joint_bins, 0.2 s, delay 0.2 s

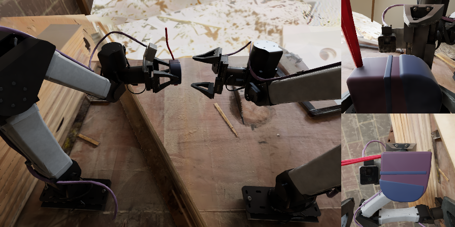R joints 16 92 40 44 -62 93, 323 -54 236, 20 98 -7, -19 -3 -98, 90. L joints -20 103 44 57 62 -10, 334 20 224, 13 -99 -2, -97 -14 21, 72. Camera -82 -1 571, 59 4 -81, 5 -100 -2

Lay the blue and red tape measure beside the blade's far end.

128 128 128 129 128 128 255 128 128 128 128 128 128 88
